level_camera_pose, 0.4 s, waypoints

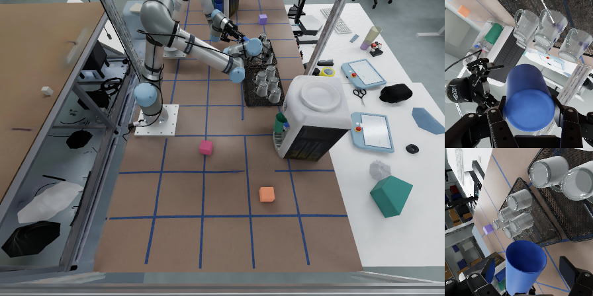R 196 762 1111, 16 60 78, -48 74 -47, 87. L 139 777 1223, 65 18 -74, 57 53 62, 60. Camera 1004, -2 88 48, 100 2 0
R549691528516560578452574453087 L535694556565518426557553562060

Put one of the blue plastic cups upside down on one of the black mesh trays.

R551693515537570561475571434088 L541703563546571447539538584021
